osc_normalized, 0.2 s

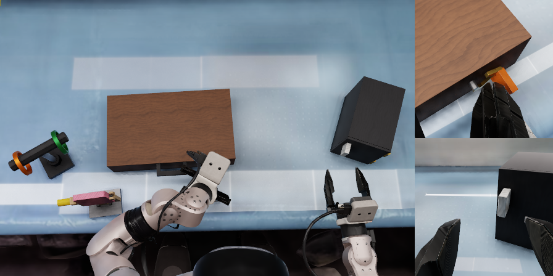R 249 -260 97, 100 6 -8, 6 -100 0, 59. L 268 16 44, 58 -27 -77, -45 -89 -2, 0. Camera 98 33 940, 27 0 -96, 0 -100 0

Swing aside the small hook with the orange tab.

[0.000, 0.000, 0.000, 0.000, 0.000, 0.000, -0.43, -0.071, 0.065, 0.121, -0.010, -0.002, 0.009, 1.00]
